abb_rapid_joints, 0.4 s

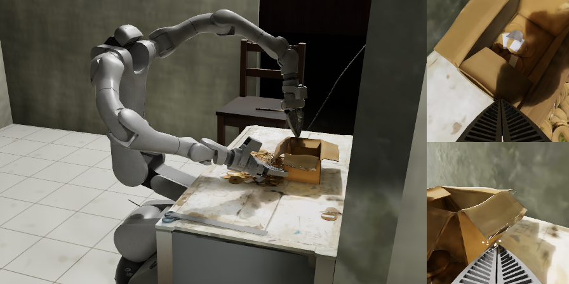R joints -29 -54 -93 -107 69 2 -22, 644 6 55, 76 54 -37, 58 -81 0, 0. L joints -37 41 151 -72 -84 31 -42, 632 311 113, 23 -25 -94, -75 -66 0, 0. Camera 959 -1667 796, -32 88 -34, 94 34 0
T_ROB_R: MoveAbsJ [-28.7,-53.9,-93.4,-106.8,68.6,2.4,-22.4], vmax, fine, tool0;
T_ROB_R: g_MoveTo 0.0;
T_ROB_L: MoveAbsJ [-37.4,40.8,151.2,-71.9,-84.3,31.0,-41.9], vmax, fine, tool0;
T_ROB_L: g_MoveTo 0.0;

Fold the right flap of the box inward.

T_ROB_R: MoveAbsJ [-28.1,-50.3,-92.7,-103.7,69.5,1.6,-22.9], vmax, fine, tool0;
T_ROB_R: g_MoveTo 0.1;
T_ROB_L: MoveAbsJ [-37.3,40.9,151.1,-72.1,-84.5,31.0,-41.6], vmax, fine, tool0;
